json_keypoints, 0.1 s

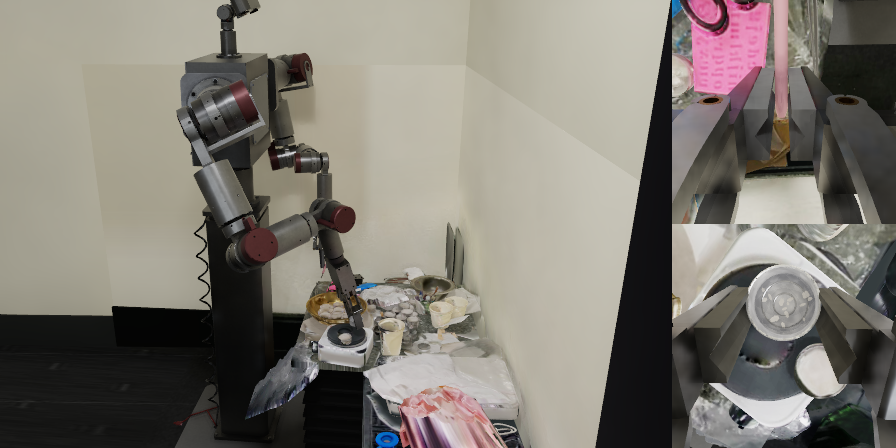R 316 -226 110, 24 18 -95, 48 -88 -5, 36. L 185 203 86, 1 -5 -100, -100 2 -1, 7. Camera 416 -1780 955, -9 93 -34, 100 10 0
{"right": {"points": [287.2, -248.2, 224.5, 302.4, -201.9, 111.3, 329.0, -250.9, 108.6]}, "left": {"points": [183.7, 208.9, 205.6, 171.1, 202.9, 85.7, 198.4, 202.4, 85.9]}}

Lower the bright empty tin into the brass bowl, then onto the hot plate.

{"right": {"points": [286.7, -253.0, 224.3, 303.2, -208.9, 110.9, 327.9, -254.3, 108.7]}, "left": {"points": [183.7, 208.9, 205.6, 174.3, 202.9, 85.7, 195.5, 202.5, 85.9]}}
